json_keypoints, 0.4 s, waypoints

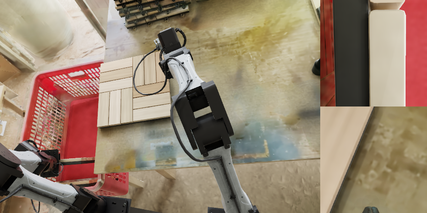R 517 15 59, 46 30 -83, 54 -84 0, 0. L 150 506 -57, 18 42 -89, 96 13 26, 24. Camera -4 -213 857, 39 29 -88, 12 -96 -26
{"right": {"points": [461.7, -20.9, 158.7, 512.0, 23.2, 58.6, 522.8, 6.4, 58.6]}, "left": {"points": [127.7, 455.7, 49.6, 170.6, 508.7, -51.5, 128.5, 503.2, -62.8]}}

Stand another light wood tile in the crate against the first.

{"right": {"points": [462.3, -14.1, 138.8, 509.2, 28.9, 36.6, 520.2, 12.2, 36.6]}, "left": {"points": [110.9, 442.9, 21.9, 134.9, 492.4, -85.2, 115.5, 489.5, -89.0]}}
